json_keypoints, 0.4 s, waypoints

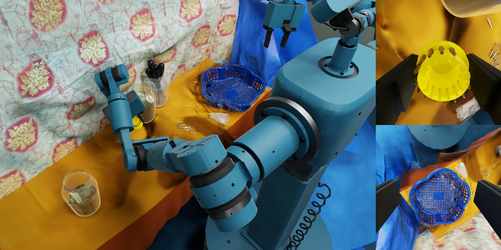R 358 -293 359, -5 24 -97, 34 92 21, 72. L 593 237 92, 0 -35 -94, -23 -91 34, 45. Camera -227 669 1022, 52 -45 -72, -66 -75 0
{"right": {"points": [364.4, -321.8, 475.3, 342.7, -335.3, 349.4, 374.0, -251.0, 368.5]}, "left": {"points": [592.9, 279.3, 204.8, 585.5, 208.0, 103.3, 600.5, 266.8, 81.4]}}

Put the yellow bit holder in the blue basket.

{"right": {"points": [383.3, -240.5, 474.0, 344.9, -212.9, 354.5, 403.7, -149.5, 385.6]}, "left": {"points": [560.1, 298.8, 238.1, 546.8, 193.5, 176.0, 559.7, 228.4, 137.3]}}
